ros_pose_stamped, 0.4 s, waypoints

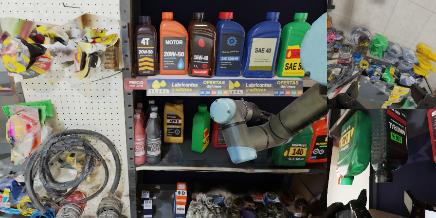R 552 -558 248, 39 -86 -31, 91 41 0, 66. L 375 536 426, 48 -1 -88, 1 100 -1, 88. Camera -100 78 614, 87 -30 -39, -33 -95 0
right_pose: {position: {x: 0.5521, y: -0.5576, z: 0.2484}, orientation: {x: 0.439, y: 0.682, z: -0.317, w: 0.492}}
right_gripper: {position: 0.0662}
left_pose: {position: {x: 0.3749, y: 0.5356, z: 0.4262}, orientation: {x: 0.002, y: 0.969, z: -0.005, w: 0.247}}
left_gripper: {position: 0.0876}

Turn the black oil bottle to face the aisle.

right_pose: {position: {x: 0.5762, y: -0.6104, z: 0.2144}, orientation: {x: 0.439, y: 0.681, z: -0.317, w: 0.493}}
right_gripper: {position: 0.0663}
